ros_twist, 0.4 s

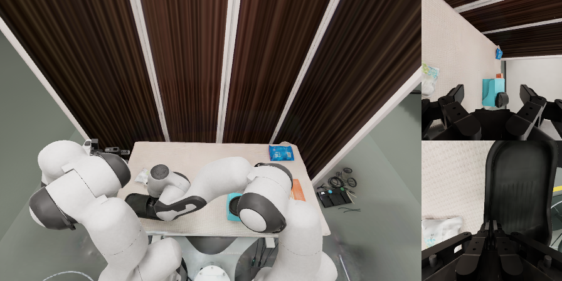R 315 330 115, 5 25 -97, -98 21 0, 3. L 454 476 280, 33 -88 -34, 1 -36 93, 85. Camera -61 52 1060, 65 1 -76, 6 -100 3

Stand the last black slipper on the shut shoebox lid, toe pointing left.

right_twist: {linear: {x: 0.008, y: -0.034, z: 0.026}, angular: {x: 0.00, y: 0.00, z: 0.02}}
right_gripper: {position: 0.000}
left_twist: {linear: {x: 0.000, y: 0.000, z: 0.000}, angular: {x: 0.00, y: 0.00, z: 0.00}}
left_gripper: {position: 0.085}
